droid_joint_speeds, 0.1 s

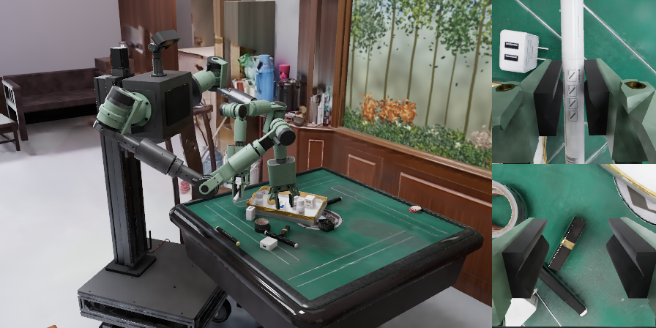R joints 155 -90 -96 -66 31 117 -82, 522 -105 112, 3 22 -98, 89 43 12, 40. L joints 12 96 -15 -94 -71 87 -26, 309 -42 101, 2 -18 -98, -100 -10 0, 14. Camera 936 -1678 866, -32 88 -34, 94 34 0

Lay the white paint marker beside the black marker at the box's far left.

[-0.08, 0.14, -0.60, -0.48, 0.07, 0.16, -0.85, 0.57, -0.03, -0.54, -0.20, -0.14, -0.32, 0.02, 0.87, 0.90]
